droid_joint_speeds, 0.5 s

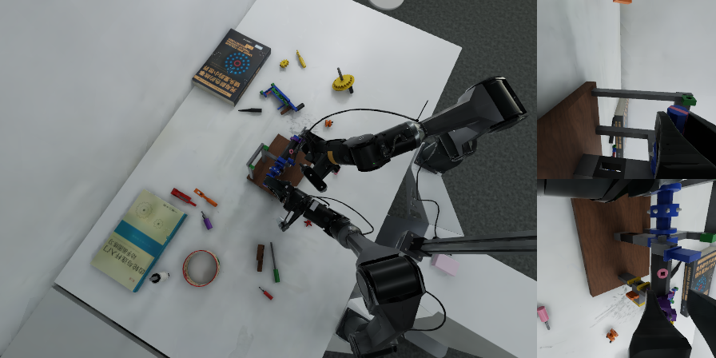R joints 48 104 -84 -33 56 -19, 368 -42 168, 57 -6 -82, 81 -10 58, 33. L joints -45 118 -46 -46 -67 -78, 414 71 116, 99 -8 -12, 12 0 99, 18. Camera 321 237 876, 13 -22 -97, -87 -49 0

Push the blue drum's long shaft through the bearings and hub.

[-0.12, -0.09, 0.09, 0.19, 0.02, -0.09, 0.64, -0.12, -0.11, 0.14, -0.11, 0.00, 0.00, 0.76]
